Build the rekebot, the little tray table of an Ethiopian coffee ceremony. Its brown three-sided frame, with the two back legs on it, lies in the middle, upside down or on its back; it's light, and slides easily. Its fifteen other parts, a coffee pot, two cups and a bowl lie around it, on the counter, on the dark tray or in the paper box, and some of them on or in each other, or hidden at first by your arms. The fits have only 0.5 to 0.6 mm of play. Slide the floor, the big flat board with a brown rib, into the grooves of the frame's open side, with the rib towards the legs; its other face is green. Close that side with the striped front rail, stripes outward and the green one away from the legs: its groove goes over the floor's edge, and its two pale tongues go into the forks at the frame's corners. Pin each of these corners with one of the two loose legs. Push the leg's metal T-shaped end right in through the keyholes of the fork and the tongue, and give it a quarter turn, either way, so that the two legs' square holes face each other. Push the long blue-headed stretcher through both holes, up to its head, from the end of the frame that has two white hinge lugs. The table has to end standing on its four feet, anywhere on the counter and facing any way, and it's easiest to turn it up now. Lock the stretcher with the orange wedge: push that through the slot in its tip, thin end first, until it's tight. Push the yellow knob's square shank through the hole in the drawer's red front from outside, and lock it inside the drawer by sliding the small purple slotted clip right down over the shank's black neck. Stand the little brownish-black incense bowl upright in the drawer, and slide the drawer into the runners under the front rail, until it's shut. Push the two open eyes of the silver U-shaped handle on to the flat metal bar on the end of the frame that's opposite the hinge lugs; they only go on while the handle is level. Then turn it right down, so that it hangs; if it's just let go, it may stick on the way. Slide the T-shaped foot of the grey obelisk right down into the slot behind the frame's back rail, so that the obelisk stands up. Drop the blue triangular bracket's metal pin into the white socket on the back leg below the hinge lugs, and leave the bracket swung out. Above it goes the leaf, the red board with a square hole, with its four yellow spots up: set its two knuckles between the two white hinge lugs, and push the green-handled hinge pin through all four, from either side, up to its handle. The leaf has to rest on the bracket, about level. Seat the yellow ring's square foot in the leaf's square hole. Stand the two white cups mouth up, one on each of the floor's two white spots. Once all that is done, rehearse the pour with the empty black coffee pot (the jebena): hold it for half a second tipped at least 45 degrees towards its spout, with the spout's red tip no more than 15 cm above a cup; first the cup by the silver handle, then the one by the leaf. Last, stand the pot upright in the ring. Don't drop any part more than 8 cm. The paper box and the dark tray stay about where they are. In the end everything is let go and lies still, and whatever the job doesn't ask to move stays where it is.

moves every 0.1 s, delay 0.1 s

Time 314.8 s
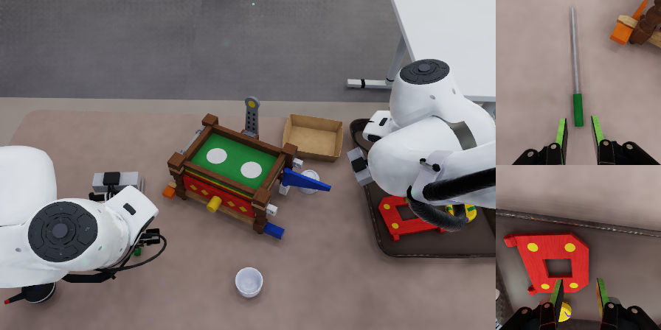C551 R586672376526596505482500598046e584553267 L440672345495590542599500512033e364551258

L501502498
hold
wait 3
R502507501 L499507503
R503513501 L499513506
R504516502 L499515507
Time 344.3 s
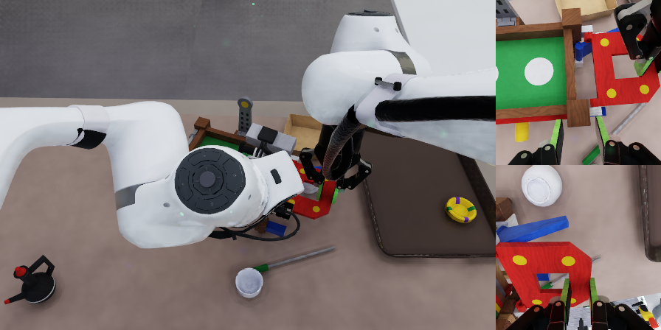C551 R538657361493595471595497468026e583555273 L504649353519586547593500463044e397551268

L490495467497501502528
L494501471497501502526
L496510474496501501516
L496519475495501501507
L497525471494501502500
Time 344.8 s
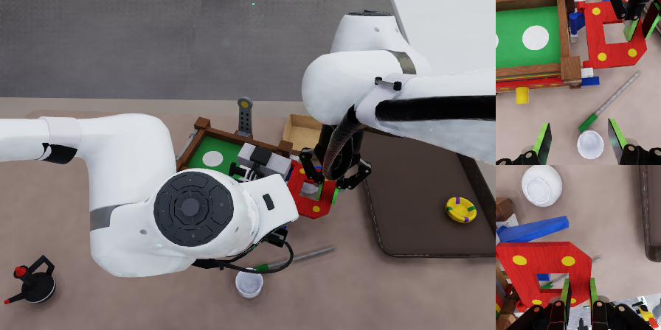C551 R538657361493595471595497468026e583555273 L500649338517589542592501462072e388549265

L499513483496501501500
L499511485497501501500
L498515484496501501500
L498519479496501501500
L500514485497501500500
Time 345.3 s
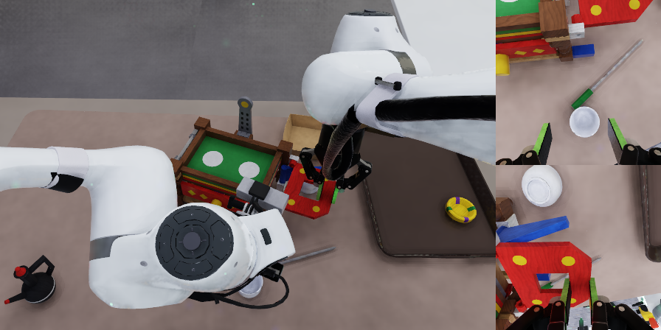C551 R538657361493595471595497468026e583555273 L498659326515593535592501460072e389549265

L500508492
L501509496
L502510498498500500500
L502511498
L502509499
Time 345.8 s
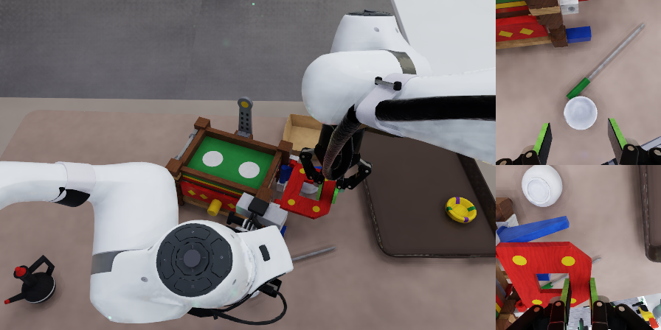C551 R538657361493595471595497468026e583555273 L498664324514593533591500460072e390550265

L501507499
L501508498
L502508499499500500500
L502506500
L502503500
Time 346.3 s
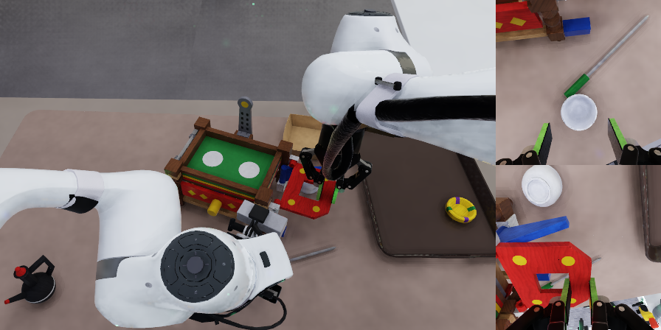C551 R538657361493595471595497468026e583555273 L498668323514594532591500460072e393550265

hold
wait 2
L502507503
L502513505
L503515506
L503510504499501500500
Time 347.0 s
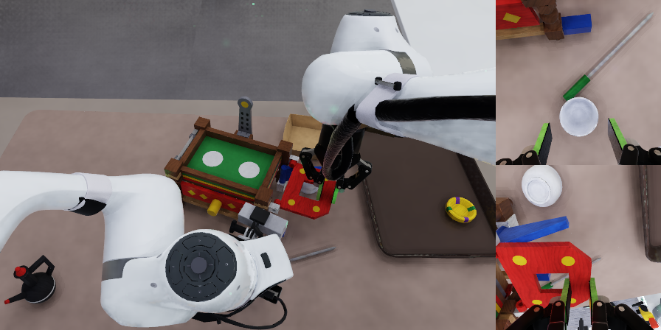C551 R538657361493595471595497468026e583555273 L498671324514594532591500460072e395550265

L502506503
L501506503
L502507503
L502507503
L502507504
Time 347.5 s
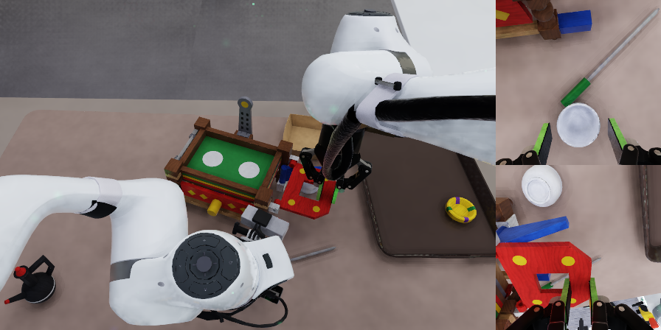C551 R538657361493595471595497468026e583555273 L499675325514594531591500459072e399551266

L501505503
L501502502500500500460
L500500500500500500460
L500500500500500500460
L500500500500500500460
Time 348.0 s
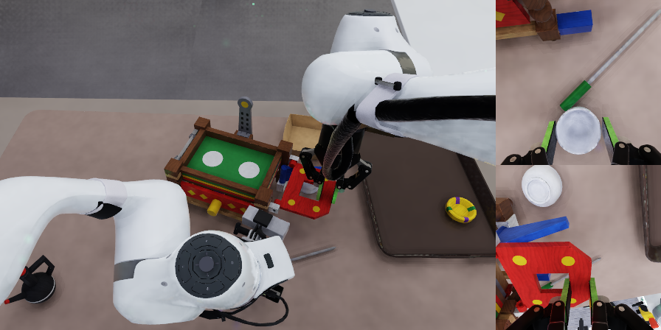C551 R538657361493595471595497468026e583555273 L500676326514594531591500459056e401552266

L500500500500500500460
L500500500500500500460
L499487503500500500460
L497473506
L494458514
